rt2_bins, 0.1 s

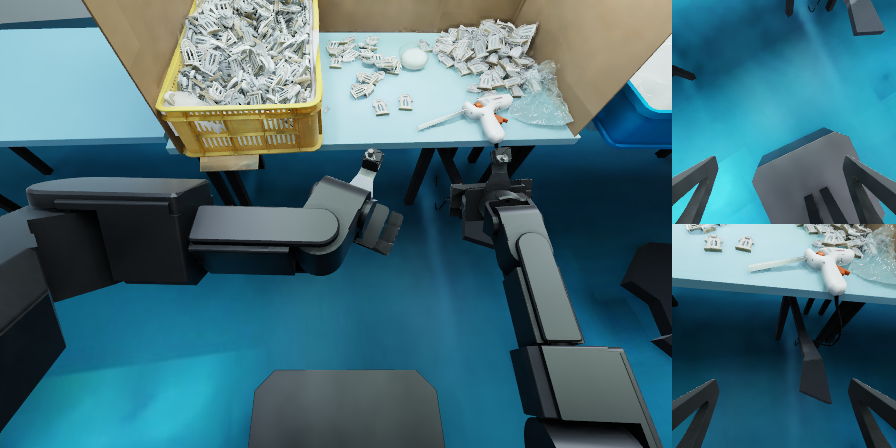R 605 -278 122, 83 -10 -54, -2 -99 15, 100. L 486 -9 177, 38 -18 -91, -42 -91 0, 99. Base. Camera 218 25 635, 50 0 -86, 0 -100 -1

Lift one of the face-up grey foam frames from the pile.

0 128 128 128 128 128 128 1 128 128 128 128 128 128 2 132 128 128
